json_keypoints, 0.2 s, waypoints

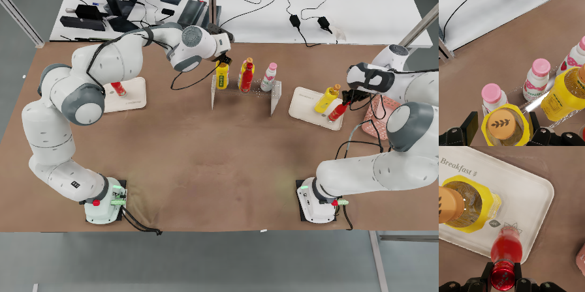R 416 -683 187, 0 -1 -100, 4 -100 1, 28. L 584 -51 303, 48 -33 -81, -57 -82 -1, 61. Camera -201 -21 1158, 36 -2 -93, 0 -100 2
{"right": {"points": [416.5, -681.9, 307.2, 415.1, -659.4, 187.0, 416.9, -707.0, 187.5]}, "left": {"points": [526.1, -11.8, 400.1, 560.7, -84.5, 302.4, 607.1, -18.3, 303.0]}}

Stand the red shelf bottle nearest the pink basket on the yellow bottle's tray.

{"right": {"points": [415.0, -682.7, 300.7, 414.7, -672.3, 180.7, 415.3, -692.4, 180.6]}, "left": {"points": [522.8, -9.0, 399.9, 557.4, -83.1, 303.2, 604.0, -16.4, 302.9]}}
